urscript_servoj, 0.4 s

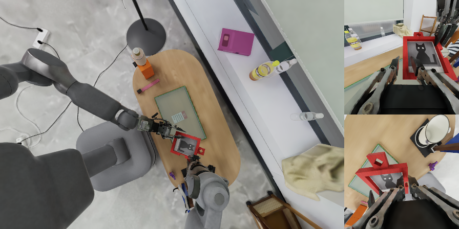R joints -5 47 -47 93 158 -1 80, 421 -153 195, -6 5 -100, -62 -79 0, 14. L joints 52 -55 33 -93 -27 -7 -17, 444 -31 181, 75 -59 -30, -62 -79 -1, 31. Camera 411 54 841, 2 6 -100, 93 -37 0
servoj([-0.0839, 0.8230, -0.8216, 1.6274, 2.7593, -0.0246, 1.4009]) # right
rq_move(215) # right
servoj([0.9052, -0.9634, 0.5823, -1.6297, -0.4651, -0.1274, -0.2905]) # left
rq_move(164) # left

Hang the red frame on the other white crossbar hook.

rq_move(255) # right
servoj([0.9905, -0.8256, 0.5781, -1.7659, -0.4634, -0.1494, -0.3333]) # left
rq_move(162) # left
